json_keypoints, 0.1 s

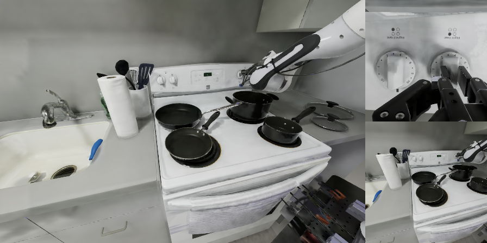R 781 -206 210, 89 -25 -38, 27 96 1, 19. Camera 190 575 404, 75 -40 -53, -48 -88 -2
{"arm": {"points": [673.8, -176.2, 256.4, 775.3, -224.6, 210.2, 785.9, -187.3, 210.6]}}

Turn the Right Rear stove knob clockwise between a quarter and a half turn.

{"arm": {"points": [673.5, -175.5, 257.3, 775.9, -214.1, 207.1, 783.7, -197.0, 213.7]}}
